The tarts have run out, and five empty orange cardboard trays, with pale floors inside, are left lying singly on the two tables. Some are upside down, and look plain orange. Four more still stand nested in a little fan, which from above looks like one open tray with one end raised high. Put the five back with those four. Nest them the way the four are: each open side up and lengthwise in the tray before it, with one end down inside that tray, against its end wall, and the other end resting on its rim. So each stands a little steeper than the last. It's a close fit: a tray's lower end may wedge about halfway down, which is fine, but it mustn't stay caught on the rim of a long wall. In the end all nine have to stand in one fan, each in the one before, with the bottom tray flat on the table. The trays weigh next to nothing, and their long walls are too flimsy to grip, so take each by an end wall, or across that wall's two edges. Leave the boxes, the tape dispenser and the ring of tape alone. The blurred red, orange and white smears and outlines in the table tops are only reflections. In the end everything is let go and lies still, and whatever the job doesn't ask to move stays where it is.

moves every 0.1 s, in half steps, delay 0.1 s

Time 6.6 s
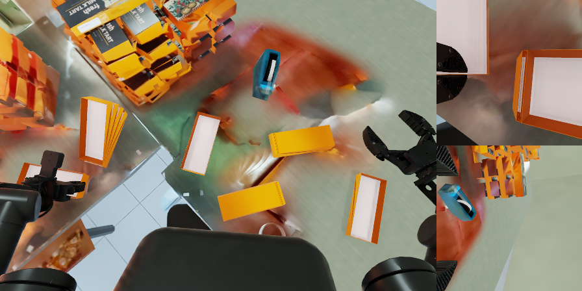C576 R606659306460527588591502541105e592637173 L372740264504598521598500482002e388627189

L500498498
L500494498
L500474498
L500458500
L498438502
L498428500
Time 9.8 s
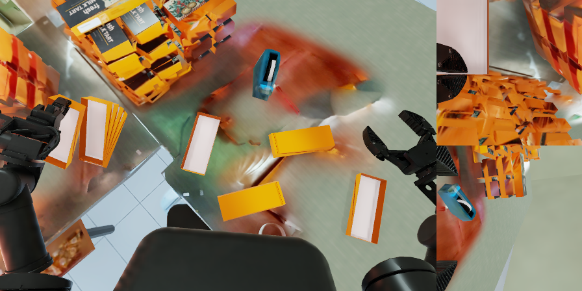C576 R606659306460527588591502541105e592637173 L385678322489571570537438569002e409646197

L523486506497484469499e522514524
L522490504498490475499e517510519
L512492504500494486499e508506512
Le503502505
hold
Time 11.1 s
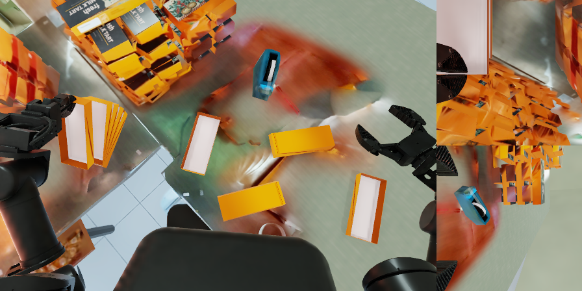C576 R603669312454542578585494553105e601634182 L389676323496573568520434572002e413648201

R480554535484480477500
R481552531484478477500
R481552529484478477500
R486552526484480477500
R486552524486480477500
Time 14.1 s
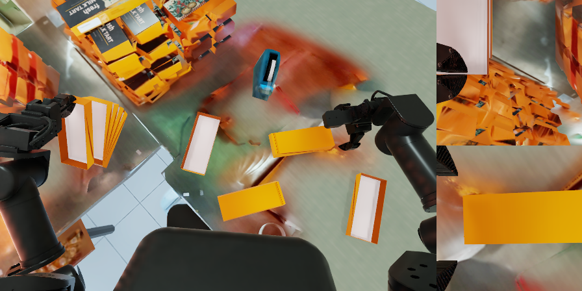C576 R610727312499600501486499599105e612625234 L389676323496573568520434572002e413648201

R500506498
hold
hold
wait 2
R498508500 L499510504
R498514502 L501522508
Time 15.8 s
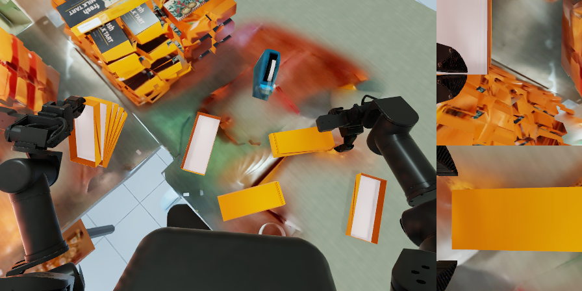C576 R609737313500600500485500599105e606629240 L390689327496573568520434572002e413649203

R500528500 L503518507
R500526500 L503518509
R502528500 L503522509
R502524500 L503520507
R500514500 L503516507
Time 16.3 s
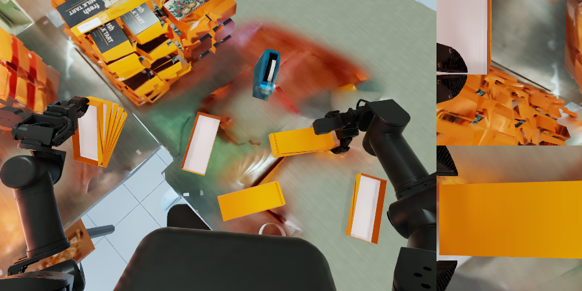C576 R609744312500600500485500599105e601631243 L391693329497574567520434573002e413649205

R500508502 L503516507
R500502502500498500468 L503512505502500500499
R500498502500498500468 L504508503
R502496502500500500472 L502506500502500500537
R502496500500500500484 L502506500502500500537
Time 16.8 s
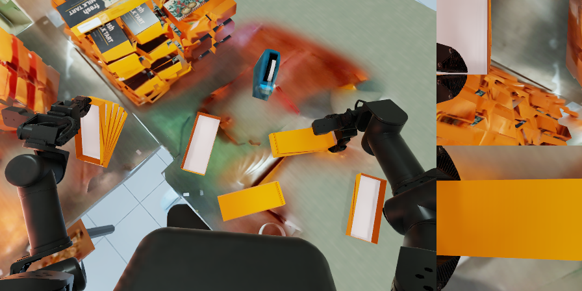C576 R609745313500600500484500599090e600631244 L391695330497573569520433572008e414649205

R502494500500500500484 L501504496500500500530
R502490500500502500484 L501502494498500500512
R502474500 L497482483
R500458500 L494460475e486492473
R502440502 L491438470e483490471
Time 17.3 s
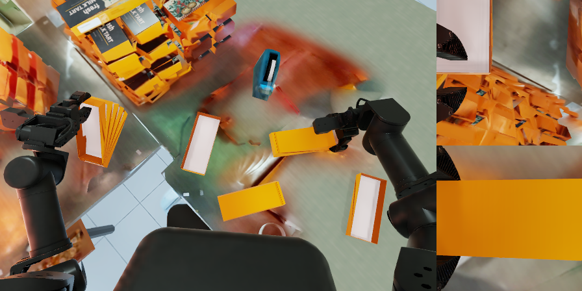C576 R609740313500600499484501599090e604630241 L391691328497573568519433572037e413649203

R500428500 L491428470
R480434499503498507490 L506428477506504499500
R460444495502496512490 L521434483511508496500
R443452490499496516490 L539444486513512492500
R437452491497498520490 L550448490516514489500
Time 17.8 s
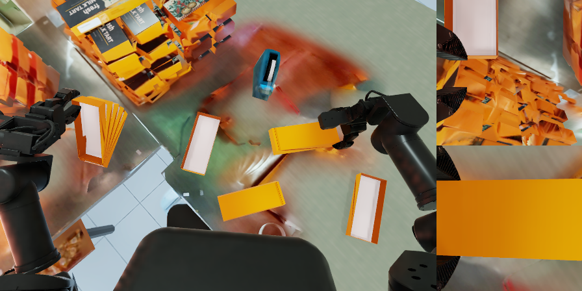C576 R602725312493600499483500598090e611626235 L394674323503568573520428566037e411647197

R430452492496496524490 L562452494518518487500
R430450494498496524490 L565454497521518485500
R428448496498496526490 L567454497521518485500
R424448493497496528490 L570454495521520483500
R424446495497496528490 L574452496523520482500
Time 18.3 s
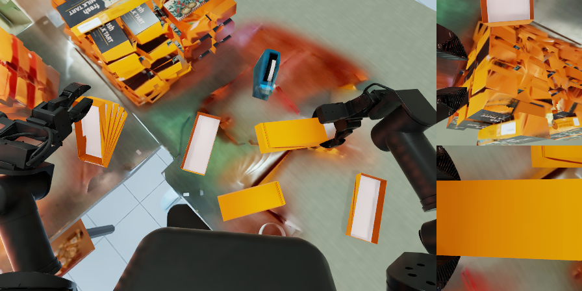C576 R581711309468595494479499598090e613626232 L414660323527549583518413546037e413647192

R422446493495496528490 L574454494523520482500
R420446495495498530490 L576454492521522481500e494496489
R419446497495498530490 L577452491519522481500e489494492
R419446497493496529490 L577456487519524481500
R417444496493496529490 L578454485519526481500
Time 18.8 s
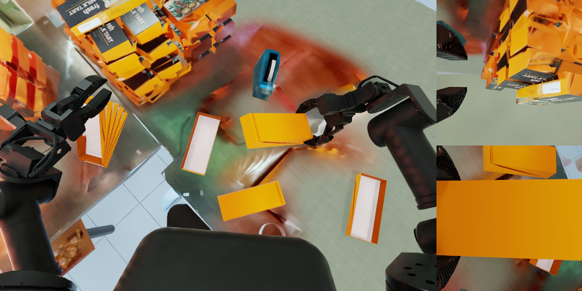C576 R563699307447584488477500597090e611628232 L431647321548527583509404526037e413647191

R417442500493498529490 L576454482517526481500
R417442498493498529490 L576448482519526481500
R417440498493498529490 L577448478517526481500
R417440498491498529490 L575448474517526481500
R417440498491498529490e485504520 L576448470517528481500
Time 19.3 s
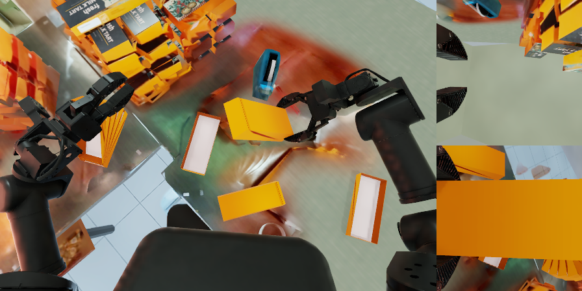C576 R542685306428566480475501597090e605632235 L450634316569504572496401509037e413648194

R417442498491496529490e484502522 L572448468515528480500
R421446497490496525490 L571448463515530480500
R417444496488496524490 L572448459515530482500
R417442496488496524490 L568448459513530482500
R419442497490494525490 L566448456513532482500
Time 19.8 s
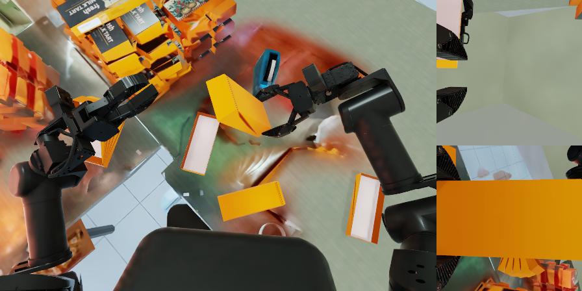C576 R521671305415545473471504596090e599634240 L468619306584481551479402499037e413648200

R422446495488494524490 L566450456513532484500
R424448495488496524490e471504526 L564450456513530486500
R456470497492498513490e489496516 L539470474508518491500
R488494500 L513492492502506498500
hold
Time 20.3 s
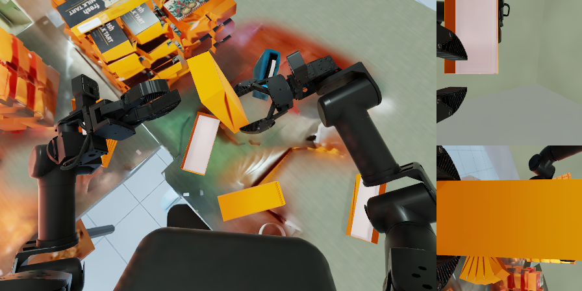C576 R507661304411530467467507594090e593636244 L479610298589470533469405496037e413649207

hold
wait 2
L512496502
L523494506
L529492509
L527492509500502498500
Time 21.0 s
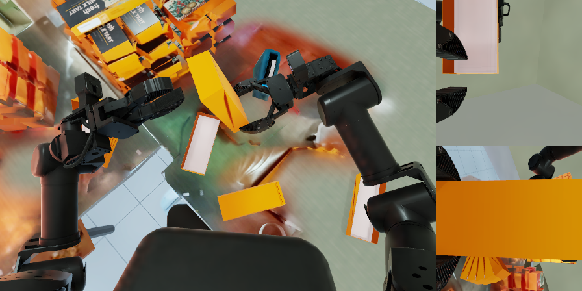C576 R507661304411530467468507594090e593636244 L482609300589470533469405496037e414649208

L523494508
L517498507
L515496507
L517496507
L517496505
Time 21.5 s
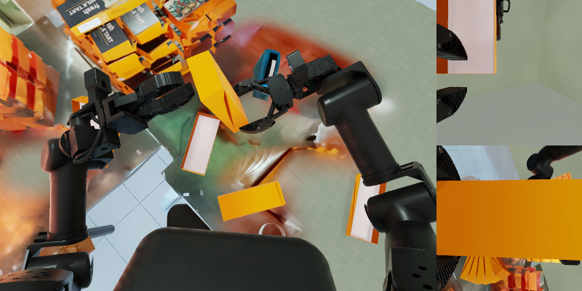C576 R507661304411530467468507594090e593636244 L487608301589469533468405496037e417650210

L515496505
L513496504e493498505
L513496504e491496505
L512498504
L512496502
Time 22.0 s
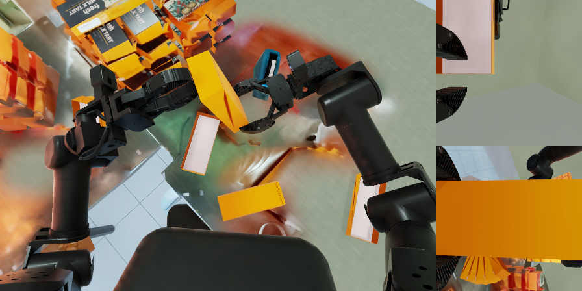C576 R507661304411530467468507594090e593636244 L490607302589469532468405497037e417650211

L510496504
L510498502
L508500503500500500490
L508500503500500500490
L508498503500500502492e491496503
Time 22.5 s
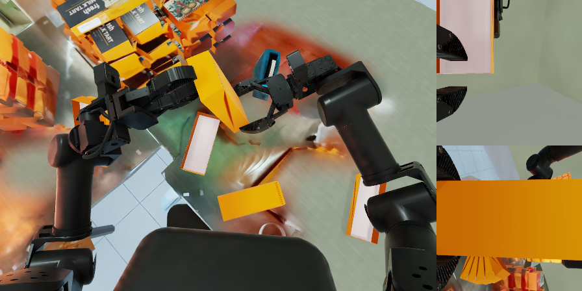C576 R507661304411530467468507594090e593636244 L492606303589468532468405496031e418650212

L510498504e489496502
L508498501
L508500501
L508498501
L506498501
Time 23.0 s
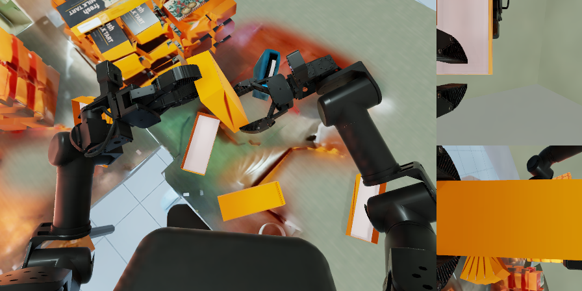C576 R507661304411530467468507594090e593636244 L493606304589469533469405497028e417650213

L506498501500500500473
L508498503500500500473
L506500503500500500481
L502500500
L502500500e490496500
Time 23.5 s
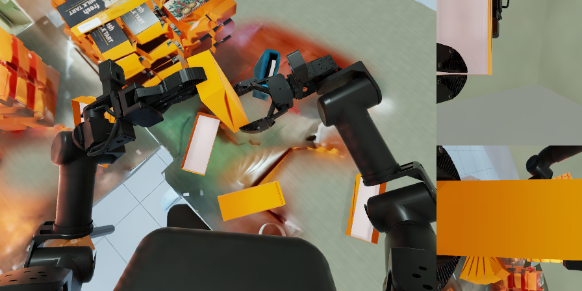C576 R507661304411530467468507594090e593636244 L494605304589469532469405497002e417650214

Le490496500
hold
hold
hold
R500500500500500500516
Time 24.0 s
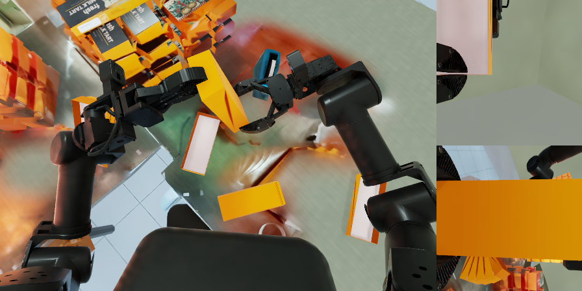C576 R507661304411530467468507594090e593636244 L494605304589469533469405497002e417650214

R500498500500500500516
R500498500500500500513
R500498500502500500506
hold
hold
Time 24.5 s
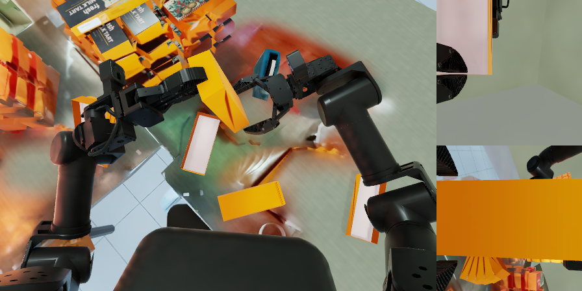C576 R507661304411530467468507594105e593636244 L495606304589469533469405497002e416649213

hold
L488494496
L479488494
L473488493
L477492494
L477490494
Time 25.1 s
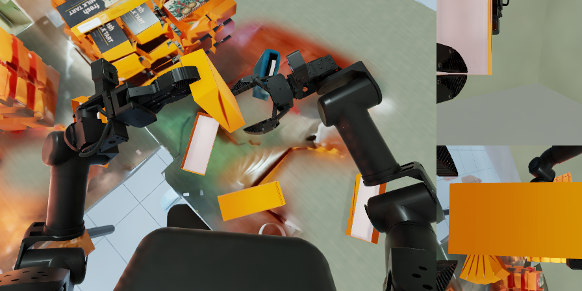C576 R507661304411531467468506594104e593636244 L490603303589469532468405496002e413648213

L475488494
L473488493
L473490491
L473490491
L479492494
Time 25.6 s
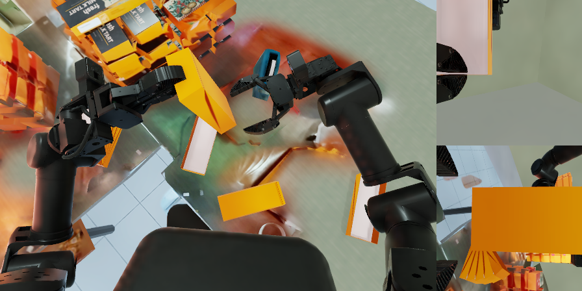C576 R507661304411531467468506594104e594636244 L484600301589469532468405497002e408646210

L463480490504488511499
L446468485509478522499
L437458477510474528499
L437458475508474528499
L438458469508474528499
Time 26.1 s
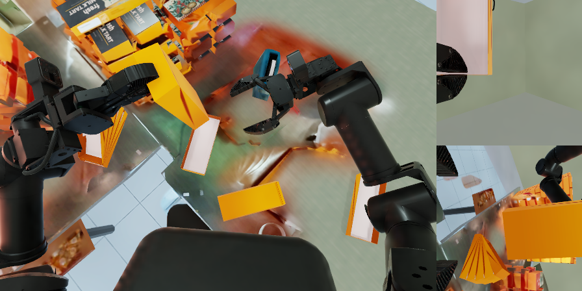C576 R507661304411531467468506594104e594636244 L472592297587482546487402487002e401641202

L439458467507474530499
L463474478503484517499e476474460
L487492492501494504499e489486482
L498504500
hold
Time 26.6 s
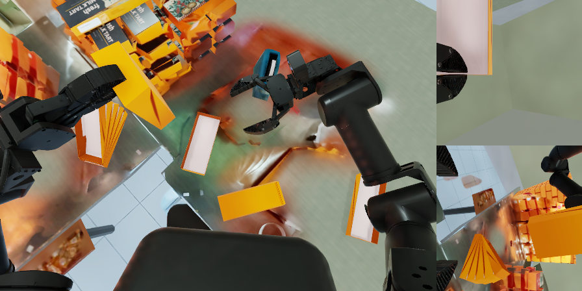C576 R507661304411531467468506594104e594636244 L464586293583491555500401484002e396637193

hold
L483514515497494504499e502502498
L436552556492478511499e512510500
L370604600483456519499e526522500
L310652620471442526499e538530502
L270694603459434526499e543532507
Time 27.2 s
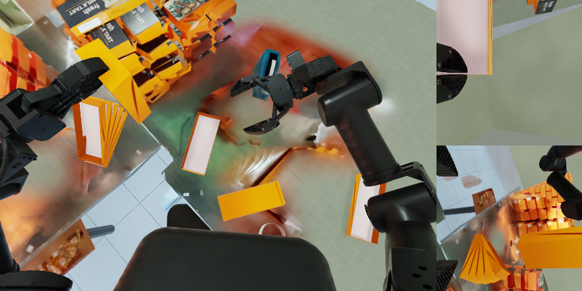C576 R507661304411531467468506594104e594636244 L441607310565510575517402498002e401640193

L256726567448434520499e549534508
L274742517441440512499e549532508
L317730478442450507499e545526512
L373690457451464502499e537520510
L431618464470480499499e521512508
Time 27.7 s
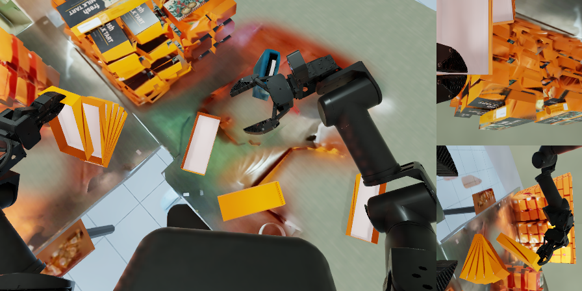C576 R507661304411531467468506594104e594636244 L391664313522557580518418554002e410646195

L474546486490492498499e507504505
L496508499
hold
hold
hold
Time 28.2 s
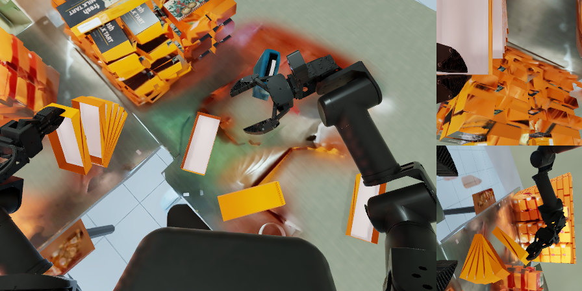C576 R507661304411531467468506594104e595636243 L387670312519560578516420558002e413648195

R514526488504498490500
R528550476509498483500
R534556469509498481500
R532558467510498479500
R532558467510498477500
R530554466508498479500
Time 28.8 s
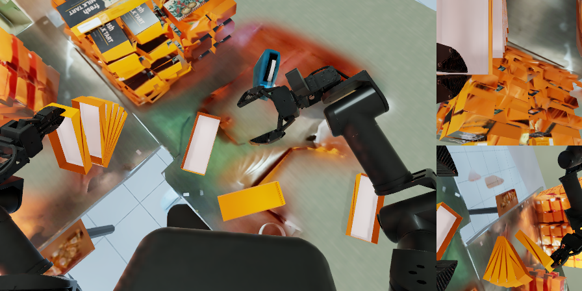C576 R515674299418549470468503595104e600634238 L387670312519560578516420558002e413648195

R532554465508496479500
R532558465510496477500
R530552466510498479500
R530552465508498477500
R532556465508498475500
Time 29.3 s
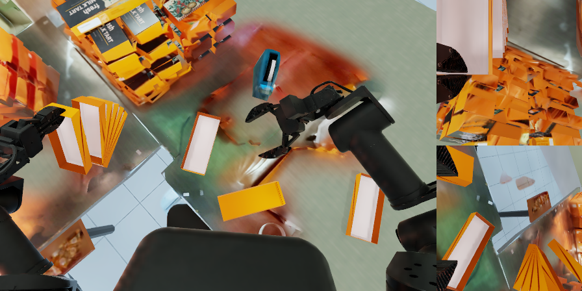C576 R524688291430567475467501594104e607632232 L387670312519560578516420558002e413648195

R528550466506498479500
R528550464506498479500
R533554463508498475500
R528548464506498479500
R528548464506498479500
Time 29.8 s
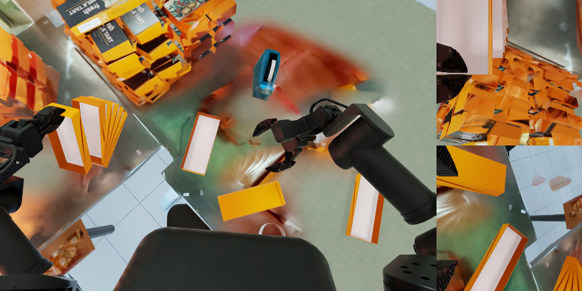C576 R532701284446581480466501594104e612629227 L387670312519560578516420558002e413648195

R533552463506500475500
R527544462504500478500
R527542460506500479500
R535546459508500475500
R527540460503500480500
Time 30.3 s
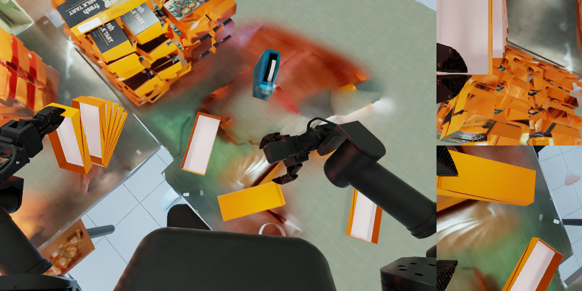C576 R541713277465593487467501594104e615627222 L387670312519560578516420558002e413648195

R525538458503502480500
R536542457506504475500
R526534456503502480500
R524530455503502482500
R529528460507504481500
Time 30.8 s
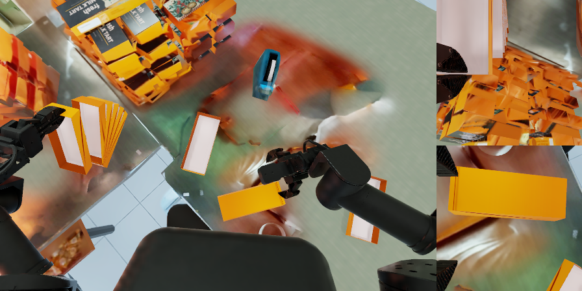C576 R549721269483598493469501595104e616627218 L387670312519560578516420558002e413648195

R526526456505504485500
R513516470499502492500
R514512476501502492500
R515512480504504490500
R513512472501504492500
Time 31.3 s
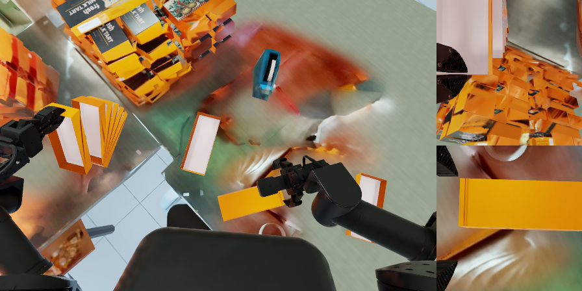C576 R554725262493600498472500596104e616627214 L387670312519560578516420558002e413648195

R510510479501502494500
R507508483501502494500
R507508485
R505508483501502496500
R507506485501502494500
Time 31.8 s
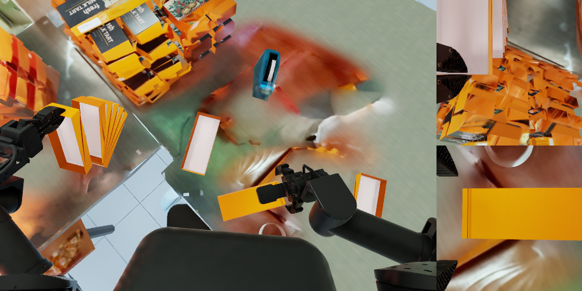C576 R557727259498600500474500597104e616628212 L387670312519560578516420558002e413648195

R505506485
R500504490
R499502496
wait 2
R500506498 L501510506
R498512498 L502520512
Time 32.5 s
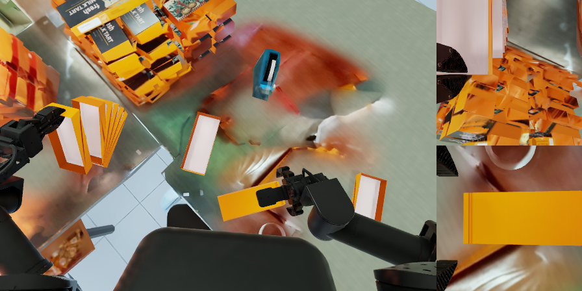C576 R558728258500600500475500597104e615628212 L387670312519560578516420558002e413648196

R498516498 L506524515
R498518498 L506524515498502500499
R498516498 L505524517e489496506
R499516496 L505524517
R498516498 L506526515
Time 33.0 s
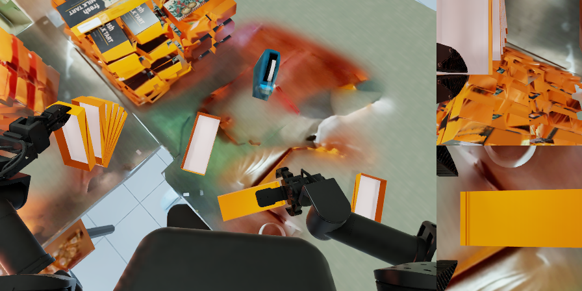C576 R558731258500600500475500597104e614630211 L388677316520560577516420558002e412648198

R498518498 L506526515
R498524498 L506520515
R498528498 L504518511
R500530498 L504516511
R498530498 L504516511
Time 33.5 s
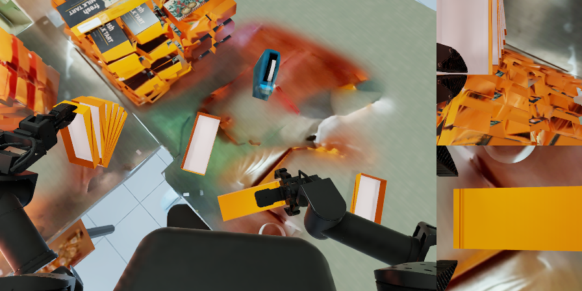C576 R558737257500600500475500597104e612632211 L389682319519561577516421559002e412648200

R498530498 L504514511498500500499e489496502
R498530498 L504516511e489496502
R498530498 L505520509
R500524500 L503520507
R498516500 L503514509
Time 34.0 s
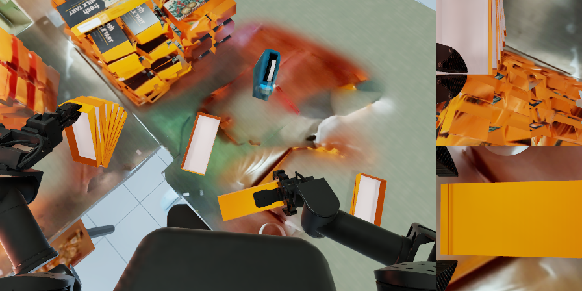C576 R558744257500600500475500597104e610634211 L390686322520561576516421559002e411648201

R498510500 L502512511
R498504498500500500469 L501510508502500498499
R498500500500500500469 L501506504504500499499
R498498500500500500473 L500506500502500500537
R500492500500500500484 L500506500500500500537
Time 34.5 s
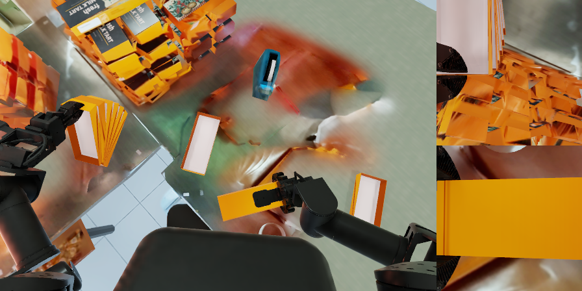C576 R557745257500600500475500597090e610634211 L390688324520560578516420557008e411648202

R502490498500500500484 L500502498500500500530
R500488498500500500484 L501498496500500500512
R500474500 L497480481
R500460500 L491466468
R500440502 L487446459
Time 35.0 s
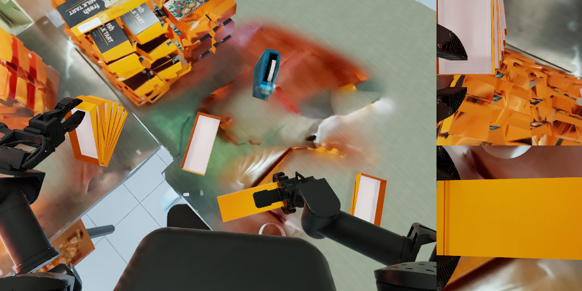C576 R557739257500600500475500597090e612632211 L390684320520560578516420558037e411647199

R500428500 L487434457
R485436506495502505490 L487430455
R473450506488502508490 L488434453500502500500e485484459
R480472511493502505490 L491462470e484486473
R492490511e497504495 L494490489
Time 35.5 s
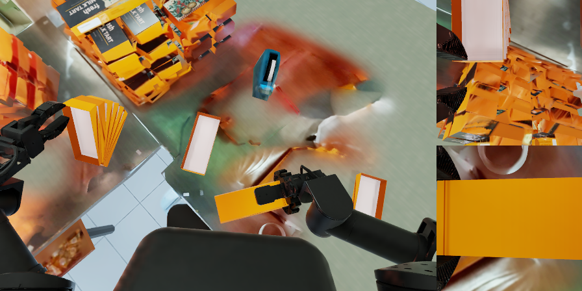C576 R555726257497600495475504597090e615629213 L387669311521559578516420557037e410646192

Re497504491
hold
R480490499492504509490
R459480501483506515490
R446472509481506519490
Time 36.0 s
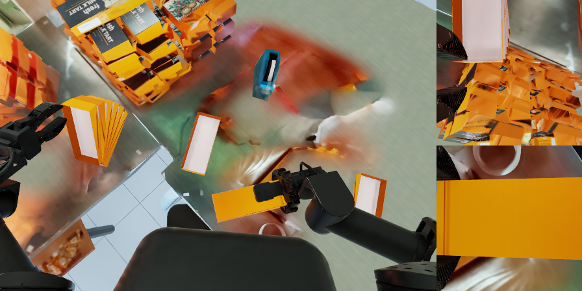C576 R550724256491599488477510597090e613630213 L387669310521560577516420557037e409645191

R442474509480508521490
R442476505478510523490
R441476500478510523490
R441474498480510525490
R440474494477510527490
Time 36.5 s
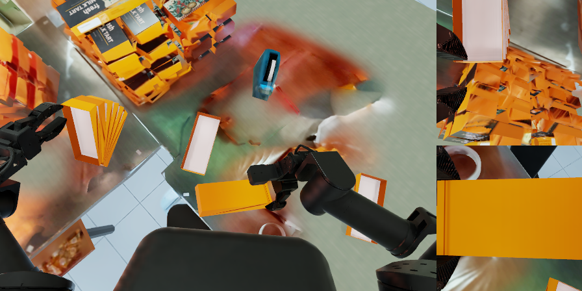C576 R535718255469590470481525595090e609635216 L387669310521560577516420557037e409645191

R445474491477510527490
R445474489477510529490
R446474485479508529490
R448476483479510529490
R449476477477510531490
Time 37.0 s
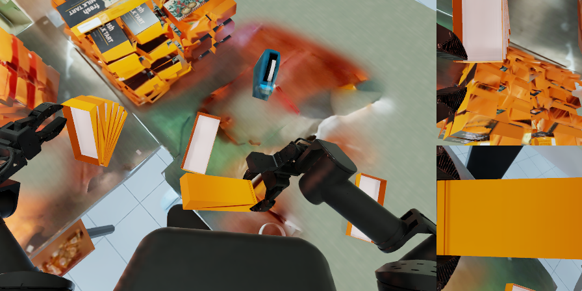C576 R520711251445572456479539590090e604639215 L387669310521560577516420557037e409645191

R453478476479510531490
R454478474479508531490
R454476472479508531490
R456476470481510531490
R459478467481510531490
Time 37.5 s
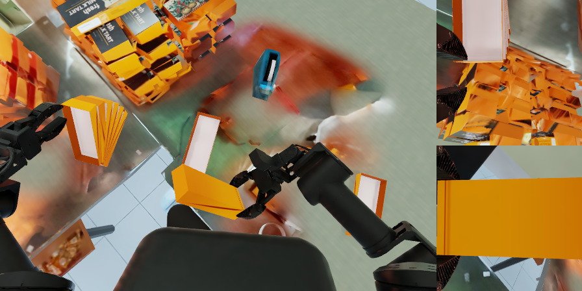C576 R508704244425544450473548583090e598643210 L387669310521560577516420557037e409645191

R463480465481508529490
R468484472484506526490
R475488478487506520490
R488494488492504511490
R490494488494502509490
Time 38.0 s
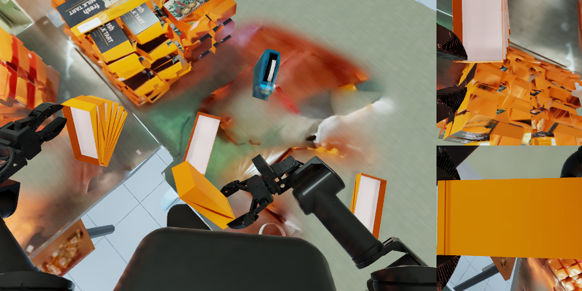C576 R501700238416522450467553578090e593646204 L387669310521560577516420557037e409645191

R488490490494504511490
R488492486494504509490
R490494488494502509490
R489492490494502509490
R489494490494504509490
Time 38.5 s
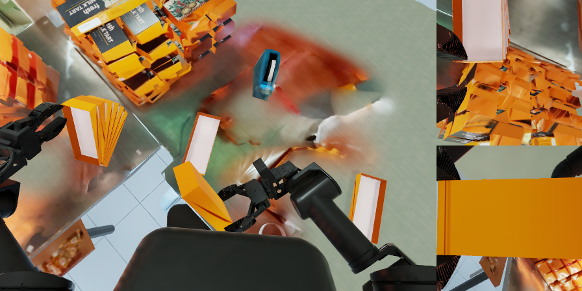C576 R498698236414513451465553577090e591647202 L387669310521560577516420557037e409645191

R492494488494502509490
R495496493497502506490e504498503
R496498497e509496506
hold
hold
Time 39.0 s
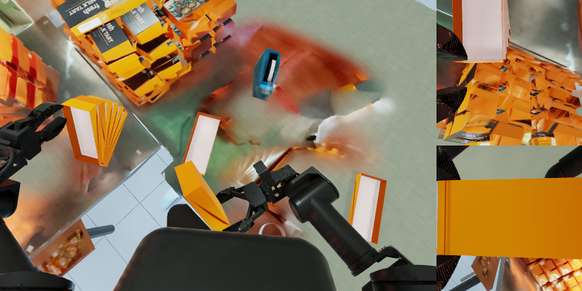C576 R496697234412509452464553576090e591647202 L387669310521560577516420557037e409645191

hold
hold
L530508493501508496500e504500490
L611524466505528485500e510496465
L708534421508550465500e517490432
L772526363507562444500e524478407
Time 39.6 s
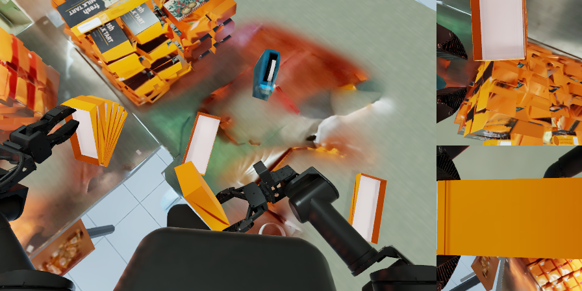C576 R496697234412509452464553576090e591647202 L409672304542552574516415550037e410643185

L787486315506564428500e526466393
L667484374502536454500e517476434
L635454371502528450500e517470434
L642400345506528428500e519458424
L624396342502524427500e521454422
